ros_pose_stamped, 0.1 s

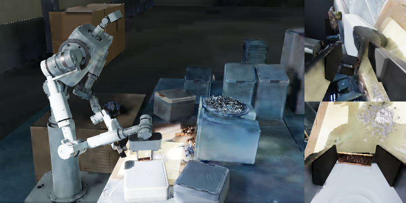R 381 -324 89, -8 48 -88, 98 17 0, 66. L 270 -312 101, 50 -79 -35, -18 31 -93, 45. Camera 570 -1774 921, -10 93 -34, 99 10 0
right_pose: {position: {x: 0.3809, y: -0.3238, z: 0.0892}, orientation: {x: -0.622, y: -0.742, z: -0.162, w: 0.190}}
right_gripper: {position: 0.0658}
left_pose: {position: {x: 0.2696, y: -0.3124, z: 0.1010}, orientation: {x: -0.223, y: 0.792, z: -0.544, w: 0.162}}
left_gripper: {position: 0.0447}

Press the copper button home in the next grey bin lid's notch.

right_pose: {position: {x: 0.3796, y: -0.3238, z: 0.0885}, orientation: {x: -0.622, y: -0.742, z: -0.163, w: 0.189}}
right_gripper: {position: 0.0739}
left_pose: {position: {x: 0.2677, y: -0.3133, z: 0.1038}, orientation: {x: -0.223, y: 0.793, z: -0.544, w: 0.162}}
left_gripper: {position: 0.0449}
